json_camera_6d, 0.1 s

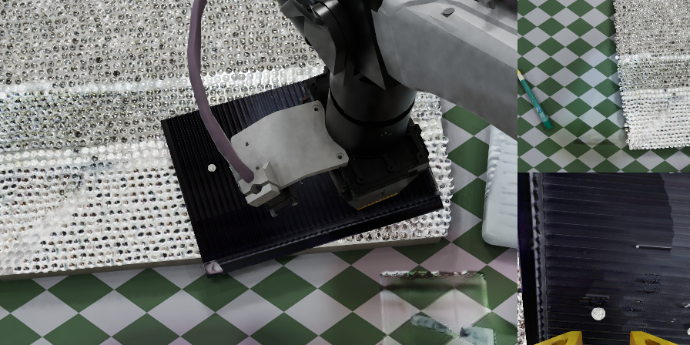R 76 -3 713, 1 39 92, -39 -85 36, 20. L -267 -88 472, 0 -9 100, 100 -2 0, 94. Camera 718, -1 -38 -93
{"right": {"position": [0.076, -0.003, 0.713], "rotation": [-0.921, 0.361, -0.144, -0.388, -0.848, 0.361], "gripper": 0.020}, "left": {"position": [-0.267, -0.088, 0.472], "rotation": [-0.022, -0.996, -0.088, 1.000, -0.022, 0.001], "gripper": 0.094}}

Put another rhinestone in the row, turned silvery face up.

{"right": {"position": [0.075, 0.001, 0.714], "rotation": [-0.921, 0.356, -0.155, -0.388, -0.842, 0.374], "gripper": 0.020}, "left": {"position": [-0.267, -0.088, 0.472], "rotation": [-0.022, -0.996, -0.088, 1.000, -0.022, 0.001], "gripper": 0.094}}
